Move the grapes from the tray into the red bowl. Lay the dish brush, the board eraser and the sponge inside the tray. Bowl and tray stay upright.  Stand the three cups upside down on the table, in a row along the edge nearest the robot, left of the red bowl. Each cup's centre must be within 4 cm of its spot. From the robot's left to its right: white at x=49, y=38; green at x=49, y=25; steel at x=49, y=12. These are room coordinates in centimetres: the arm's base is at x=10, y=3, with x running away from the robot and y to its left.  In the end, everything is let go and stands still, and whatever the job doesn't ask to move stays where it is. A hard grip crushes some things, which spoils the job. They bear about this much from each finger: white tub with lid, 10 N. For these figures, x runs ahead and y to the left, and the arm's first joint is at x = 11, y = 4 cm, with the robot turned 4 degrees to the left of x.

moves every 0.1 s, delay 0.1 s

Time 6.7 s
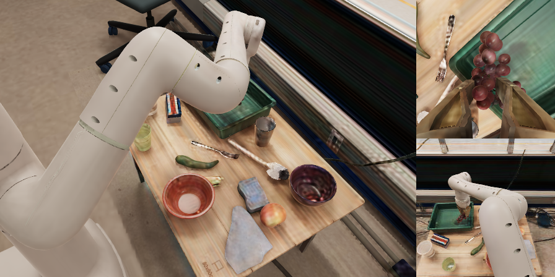C550 R518695459488599500486498401041e489601378

R498496503
R499498502
R500499502
hold
hold
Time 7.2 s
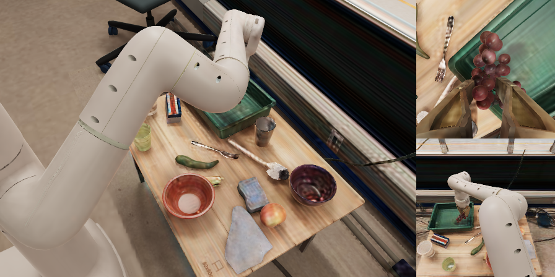C550 R517694460488599501486499401041e489601377

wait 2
R500500492500501501490e502499493
R499502472500503504490e504495476
R497504444500506507490e506488452
R493504420500509509490e504483431
R485503403499511510490e499480416
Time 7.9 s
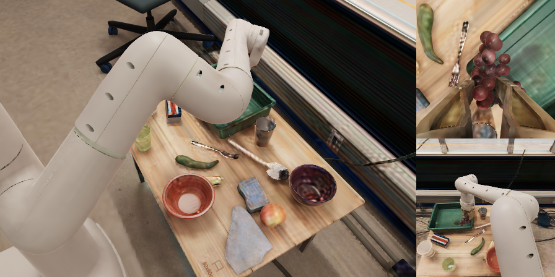C550 R515696445480598502481498402041e490598365

R475501395499513511490e490478408
R464500393499514511490e480476406
R457499397499514510490e470476410
R453499407498513508490e464478420
R454498422498511507490e463481434
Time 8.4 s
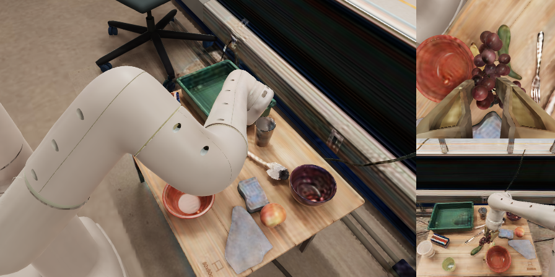C550 R497697395463593506461490408041e483587323

R461498442499509505490e468486451
R476499465499506503490e479491471
R490499486e491496489
R498500497
hold
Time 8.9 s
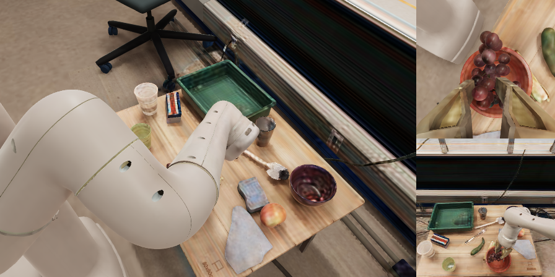C550 R484697375458590509452486413041e472583305

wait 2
R500520500e509510502
R500558500e527529508
R497568498e532535510
R494538497e518521506
R497510498
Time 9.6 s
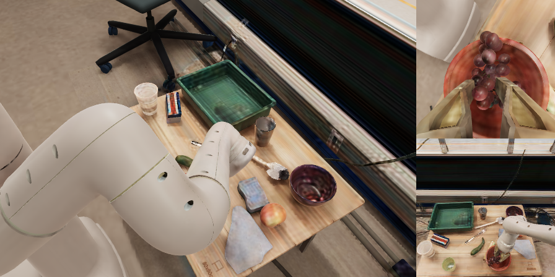C550 R484715375458590509452486413041e479591307

R500502499
R500502499
R500502499
R500502499
R500502499
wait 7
R499502499500500500528
R499502499500500500528
R499501499500500500523
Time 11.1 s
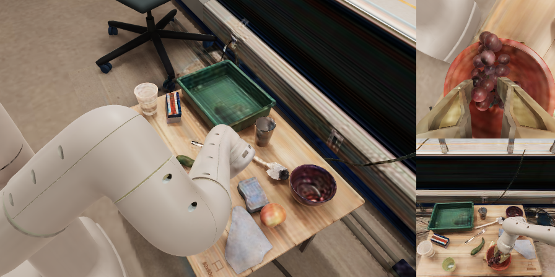C550 R484716375457590509452486413054e480592308

R501499500500500500505
hold
hold
R508477504
R515455509
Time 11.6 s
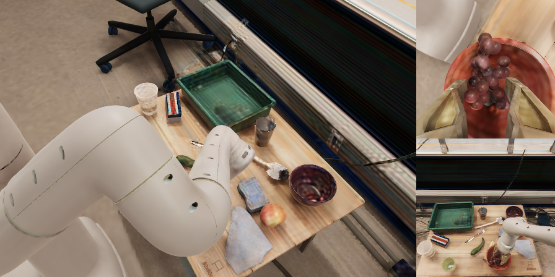C550 R484715375457590509452486413068e480591308

R520445513
R518445513
R511468509
R504490504
hold
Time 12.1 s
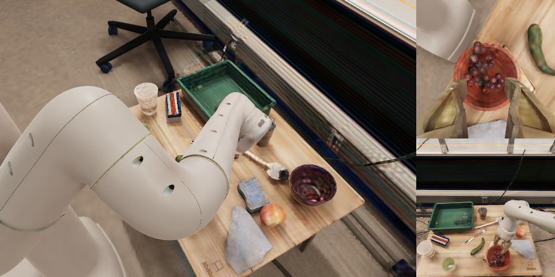C550 R491694379458590509452486413068e475583308

hold
R513506507499501498500e507503508
R549522526497505491500e524514529
R587542550495509483500e541527557
R608552567494510478500e546536580
R608550573494508475500e540539590
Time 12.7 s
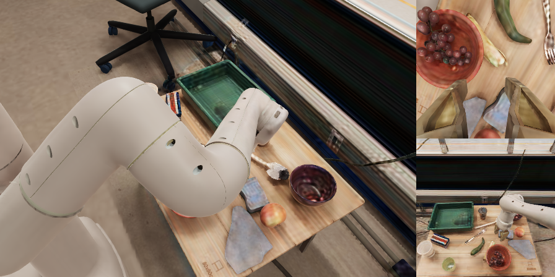C550 R518705392476597508441492420068e484590323

R590538568494505477500e527535583
R555523548496502485500e514524558
R520511523499500494500e505511526
R503503505
hold
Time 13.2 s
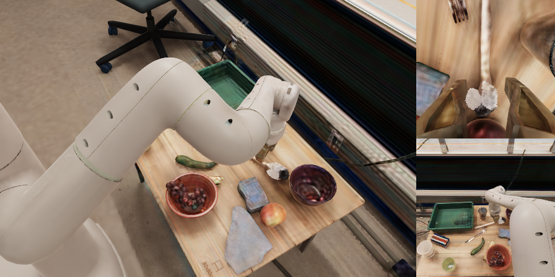C550 R549718415504600502435504424068e495603352

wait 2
R500513502499504501500e504508506
R498535504497510503500e509524516
R495543506497511503500e510528519
R495526503498505502500e506516511
R499507501
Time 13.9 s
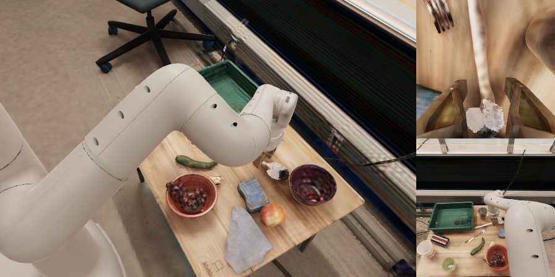C550 R549729416501600499426500433068e498609356

hold
hold
hold
R500500500500500500460
R500500500500500500460
R500500500500500500460
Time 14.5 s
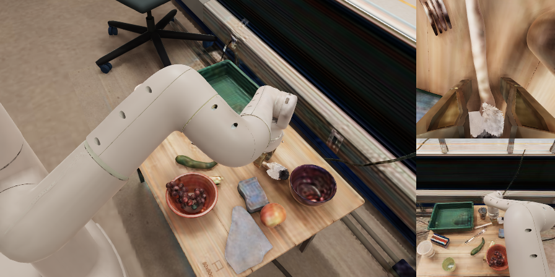C550 R549730416501600499426500433044e498610357

R500500500500500500466
R500500500500500500479
R500500500500500500482
R500500500500500500482
R500500500500500500482
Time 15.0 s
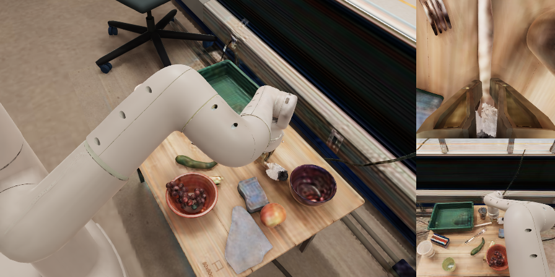C550 R549730416501600499426500433019e498610357

R495491492
R491481483
R492476489500492500490
R494478500500484500490
R492481506501482500490
R492482506501482500490
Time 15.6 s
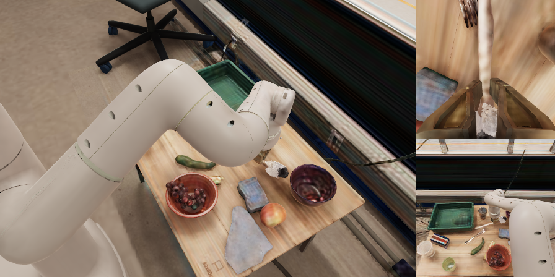C550 R545722413501600498437499422019e496603352

R492481504500482500490
R492481504500482500490
R492481505501482500490
R492482505501482499490
R493482504500482499490
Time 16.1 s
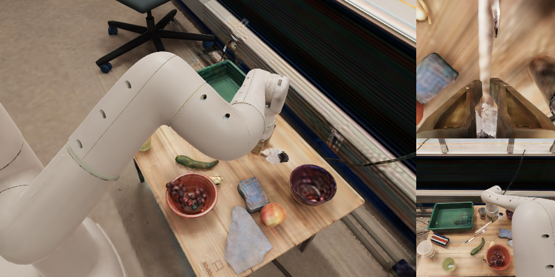C550 R541713415501600499468499405019e493598350

R492481504500482500490
R492481505500482500490
R492481505500482500490
R492481505500482500490
R492481505501482500490
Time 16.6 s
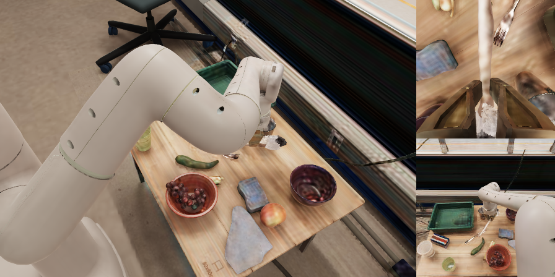C550 R537704416502600499502499400019e490593348

R492482505501482500490
R492482504500482499490
R492481504500482499490
R492481505500482500490
R495488503500490500490
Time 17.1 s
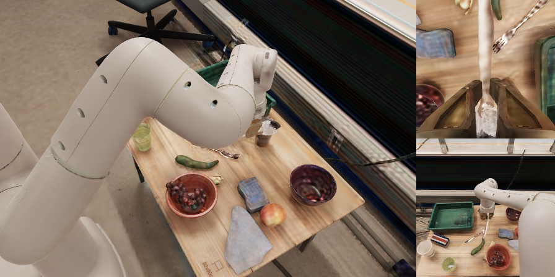C550 R532696418502600500536499407019e487588347

R498496502
hold
hold
R499499503500498500490e500500500
R497500508501495500490e501501504
R496502517501490500490e502503510
